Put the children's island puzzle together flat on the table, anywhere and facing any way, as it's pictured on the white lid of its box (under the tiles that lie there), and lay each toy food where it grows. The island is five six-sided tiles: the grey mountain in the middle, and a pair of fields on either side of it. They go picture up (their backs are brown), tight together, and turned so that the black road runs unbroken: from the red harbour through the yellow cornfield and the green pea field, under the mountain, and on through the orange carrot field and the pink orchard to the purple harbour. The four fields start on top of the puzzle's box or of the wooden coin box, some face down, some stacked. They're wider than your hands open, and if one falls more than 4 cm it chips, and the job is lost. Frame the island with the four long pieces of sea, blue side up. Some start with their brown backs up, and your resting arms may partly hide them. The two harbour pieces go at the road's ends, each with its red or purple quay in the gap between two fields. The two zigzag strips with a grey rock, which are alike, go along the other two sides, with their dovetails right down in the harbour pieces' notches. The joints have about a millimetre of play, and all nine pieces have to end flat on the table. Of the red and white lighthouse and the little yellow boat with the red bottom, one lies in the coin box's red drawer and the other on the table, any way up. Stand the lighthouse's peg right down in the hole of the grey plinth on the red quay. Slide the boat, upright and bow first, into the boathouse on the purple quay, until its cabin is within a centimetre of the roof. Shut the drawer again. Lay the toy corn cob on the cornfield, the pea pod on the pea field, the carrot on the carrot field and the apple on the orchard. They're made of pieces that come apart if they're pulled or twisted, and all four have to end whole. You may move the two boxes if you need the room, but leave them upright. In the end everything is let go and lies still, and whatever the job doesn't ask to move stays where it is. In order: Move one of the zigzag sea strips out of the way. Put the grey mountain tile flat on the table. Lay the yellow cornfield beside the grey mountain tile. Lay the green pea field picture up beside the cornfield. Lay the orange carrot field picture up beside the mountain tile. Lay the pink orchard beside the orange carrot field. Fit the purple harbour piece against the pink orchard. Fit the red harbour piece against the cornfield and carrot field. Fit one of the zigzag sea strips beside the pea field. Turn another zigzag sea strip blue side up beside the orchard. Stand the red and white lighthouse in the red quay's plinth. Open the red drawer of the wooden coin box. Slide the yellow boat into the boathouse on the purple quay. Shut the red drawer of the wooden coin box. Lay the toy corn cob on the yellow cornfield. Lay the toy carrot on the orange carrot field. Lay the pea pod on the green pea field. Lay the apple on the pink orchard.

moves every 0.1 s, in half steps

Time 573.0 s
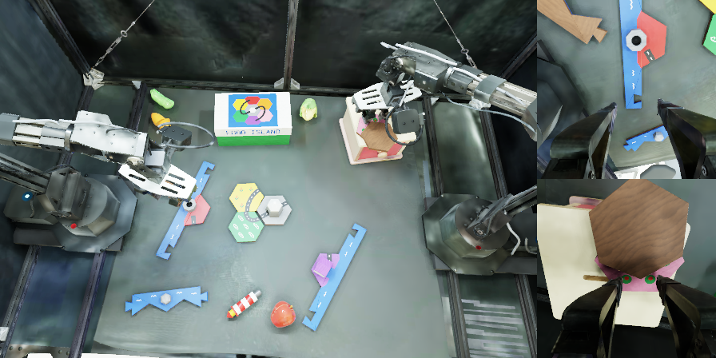C565 R574689375502600499404502473033 L452687320501600500593499464039

R502464508506498500500
R502450506510494495500
R502440502519486487500
R500438496527480481500
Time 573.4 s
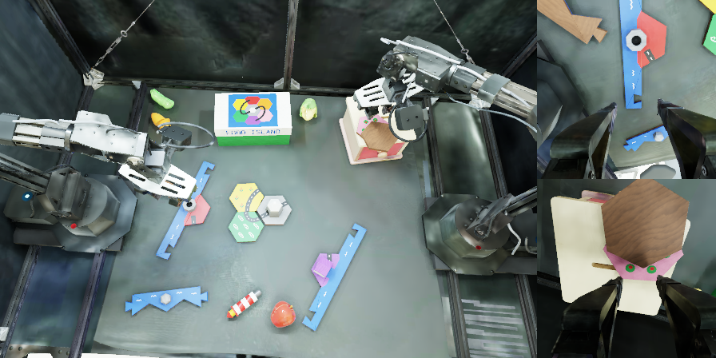C565 R575683375508600505406509468033 L452687320501600500593499464039

R499450486531478478500
R499462482531478480500
R503474486523484485500
R507484482521484483500
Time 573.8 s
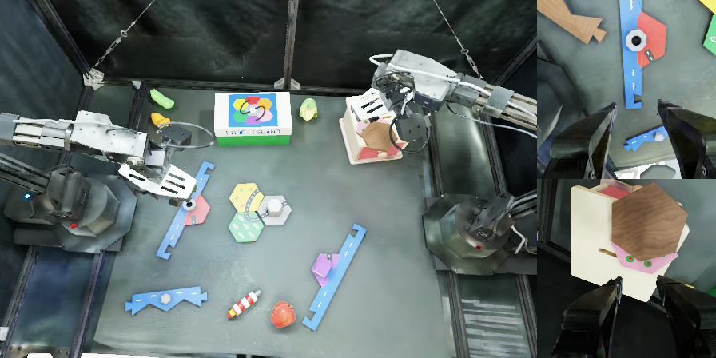C565 R574678372517596522412525460033 L452687320501600500593499464039

R509490478523484481500
R507492480519486483500
R507492478521484483500
R509492478523484481500
